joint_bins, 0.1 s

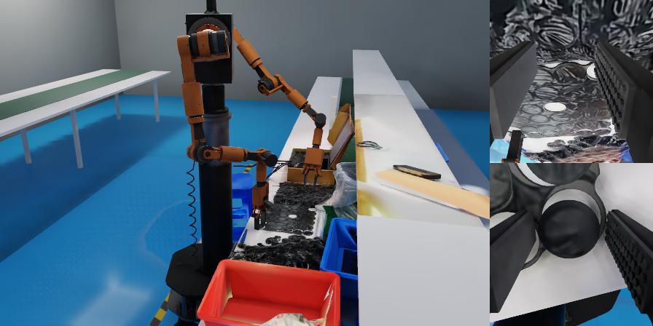R joints 97 -80 -119 -76 13 79 56, 201 -231 12, -1 -1 -100, -52 -85 1, 45. L joints -127 -108 128 -14 -50 54 -78, 451 41 77, -19 -46 -87, 92 -39 1, 37. Torso joints 192. Base. Camera 133 -1903 909, 0 94 -34, 100 0 0

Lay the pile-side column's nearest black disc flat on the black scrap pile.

128 128 128 128 128 127 128 107 128 128 128 128 128 128 128 134 128 128 128 128
